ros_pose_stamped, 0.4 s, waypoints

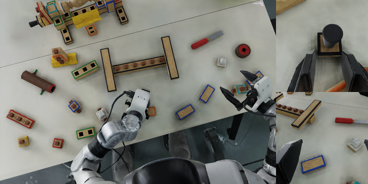R 230 -290 134, 82 40 -42, 41 -91 -6, 82. L 259 -14 13, 58 -40 -71, -56 -83 1, 31. Camera 146 32 834, 16 -4 -99, -22 -98 0
right_pose: {position: {x: 0.2301, y: -0.2902, z: 0.1335}, orientation: {x: -0.827, y: -0.163, z: -0.521, w: 0.136}}
right_gripper: {position: 0.0818}
left_pose: {position: {x: 0.2590, y: -0.0137, z: 0.0131}, orientation: {x: 0.883, y: -0.271, z: 0.365, w: 0.117}}
left_gripper: {position: 0.0310}

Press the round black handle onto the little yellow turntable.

right_pose: {position: {x: 0.2535, y: -0.2666, z: 0.1310}, orientation: {x: -0.842, y: -0.211, z: -0.482, w: 0.122}}
right_gripper: {position: 0.0506}
left_pose: {position: {x: 0.2638, y: -0.0125, z: 0.0331}, orientation: {x: 0.881, y: -0.273, z: 0.367, w: 0.118}}
left_gripper: {position: 0.0000}
